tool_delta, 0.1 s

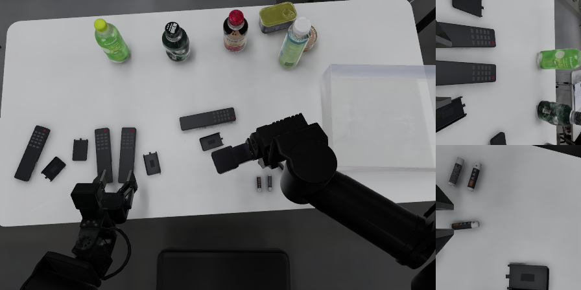R 97 794 134, -4 100 -1, -35 0 94, 23. L -259 788 81, 1 59 81, 100 0 -1, 58. Camera 853, -2 98 20, 100 2 0

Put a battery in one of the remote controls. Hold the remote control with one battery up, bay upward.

R512509507501495495499 L500501500500500501499
